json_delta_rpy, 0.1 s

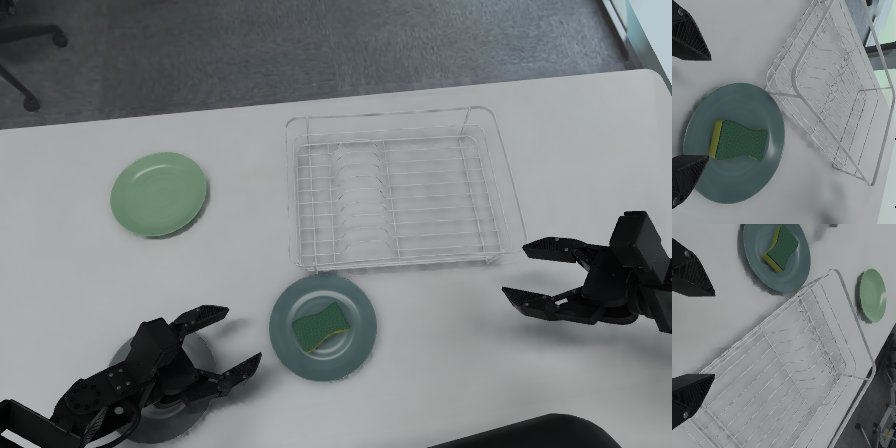R 327 -252 180, 46 54 -70, 76 -65 0, 71. L 309 165 105, 40 -69 -60, -86 -51 2, 85. Camera 153 44 819, 41 -6 -91, -15 -99 0

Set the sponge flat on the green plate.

{"right": {"position": {"x": -1.3, "y": -5.9, "z": 3.4}, "rotation": {"roll": 0.0, "pitch": -0.3, "yaw": -2.5}, "grip": 0.67}, "left": {"position": {"x": 1.2, "y": -14.4, "z": -4.7}, "rotation": {"roll": -0.5, "pitch": -0.3, "yaw": -1.4}, "grip": 0.78}}
